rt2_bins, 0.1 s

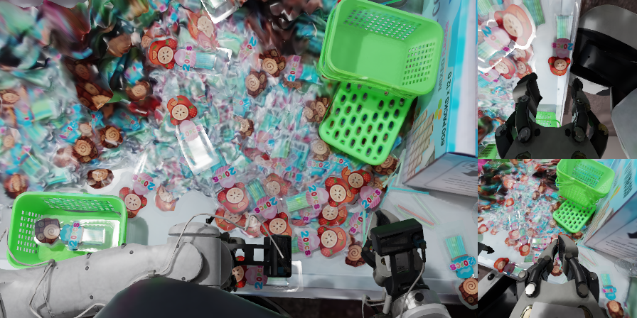R 376 -165 193, 75 52 -41, 57 -82 0, 0. L 216 31 86, 8 -18 -98, -93 -37 -1, 59. Camera 194 6 1129, 20 8 -98, 37 -93 0

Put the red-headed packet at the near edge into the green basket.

0 128 128 128 128 128 128 255 131 114 122 128 128 128 129
